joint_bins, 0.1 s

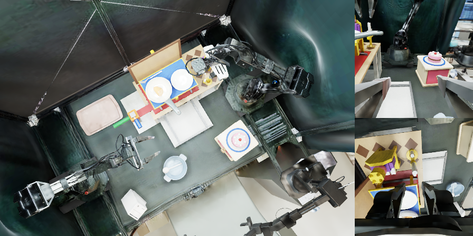R joints -52 -31 17 16 93 -44, 135 -283 311, -4 30 -95, -99 8 7, 30. L joints 1 -21 58 14 -32 -16, -23 69 255, -12 -99 -10, -99 11 9, 62. Camera -109 9 1459, 12 -7 -99, -48 -88 0

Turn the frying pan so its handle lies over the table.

136 137 118 125 131 151 121 128 128 128 128 128 128 255
